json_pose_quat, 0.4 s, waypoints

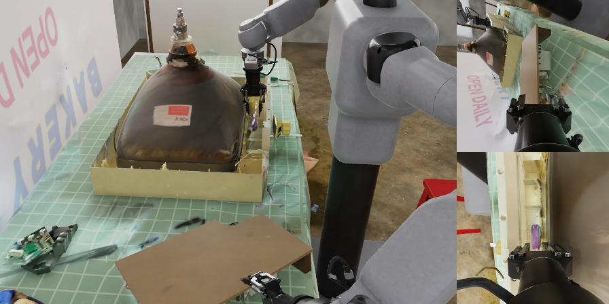R 284 -379 92, -5 3 -100, 100 0 -5, 33. L 269 472 141, 51 -68 -53, -31 43 -85, 57. Camera 254 1072 843, 7 -84 -53, -100 -8 0
{"right": {"position": [0.284, -0.379, 0.092], "rotation": [0.028, -0.705, -0.708, 0.010], "gripper": 0.033}, "left": {"position": [0.269, 0.472, 0.141], "rotation": [0.156, -0.274, 0.832, -0.457], "gripper": 0.057}}

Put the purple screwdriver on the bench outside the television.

{"right": {"position": [0.283, -0.378, 0.067], "rotation": [0.029, -0.705, -0.708, 0.009]}, "left": {"gripper": 0.056}}
